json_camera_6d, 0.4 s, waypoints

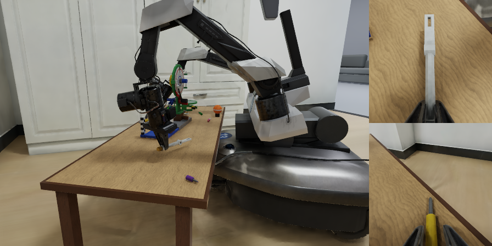R -187 -31 1224, -54 81 -25, -65 -20 74, 25. L -65 74 766, 17 89 41, 73 17 -66, 11. Camera 600, 0 -97 -25
{"right": {"position": [-0.187, -0.031, 1.224], "rotation": [-0.541, -0.557, -0.630, -0.647, -0.202, 0.735], "gripper": 0.025}, "left": {"position": [-0.065, 0.074, 0.766], "rotation": [0.661, -0.416, 0.624, 0.730, 0.166, -0.663], "gripper": 0.011}}

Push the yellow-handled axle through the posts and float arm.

{"right": {"position": [-0.186, -0.025, 1.224], "rotation": [-0.548, -0.553, -0.628, -0.646, -0.196, 0.737], "gripper": 0.000}, "left": {"position": [-0.065, 0.075, 0.766], "rotation": [0.665, -0.419, 0.618, 0.725, 0.167, -0.668], "gripper": 0.000}}
